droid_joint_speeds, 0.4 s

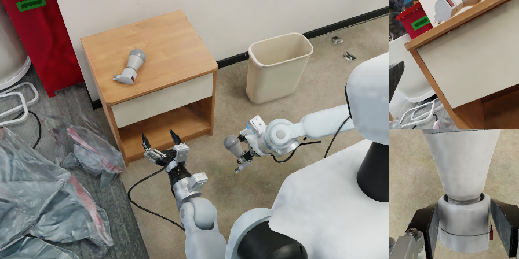R joints -13 53 -61 101 110 -21 56, 428 -65 174, 34 12 -93, 23 -97 -4, 44. L joints 81 -73 -19 -105 15 -5 -20, 527 222 408, 99 1 11, 6 -90 -44, 101. Camera -124 414 1393, 51 -25 -82, -44 -90 1

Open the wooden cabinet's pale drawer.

[0.14, -0.13, -0.05, 0.32, -0.32, -0.06, -0.03, 1.00, -0.14, 0.05, 0.13, 0.19, 0.32, -0.01, -0.19, 0.00]
